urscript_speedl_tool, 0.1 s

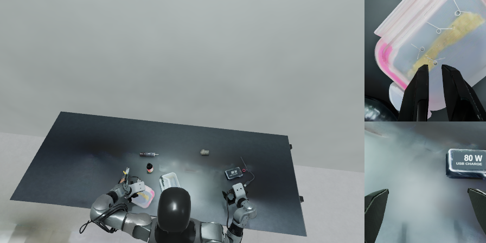R 288 1109 318, -28 62 74, 94 2 34, 82. L -231 1197 315, 30 95 10, 30 0 -95, 14. Camera 1217, 2 82 57, 100 -2 0

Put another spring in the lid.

speedl(in_tool([0.000, 0.000, 0.000, 0.00, 0.00, 0.00]), a=5) # right
rq_move(0) # right
speedl(in_tool([0.029, 0.001, -0.023, -0.02, 0.01, 0.00]), a=5) # left
rq_move(213) # left
